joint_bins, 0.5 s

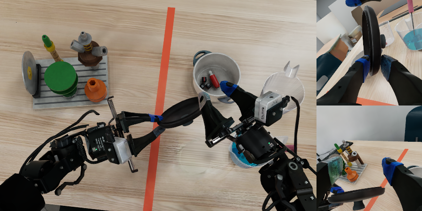R joints -5 45 -25 94 56 25 11, 319 -101 230, 74 67 -2, 61 -69 -40, 51. L joints -9 -23 41 60 22 -7 -54, 268 -13 138, 42 -91 4, -76 -37 -54, 14. Camera 58 -32 897, 31 4 -95, 12 -99 0

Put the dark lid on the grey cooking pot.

131 133 120 128 131 125 133 141 122 155 117 103 88 95 110 0
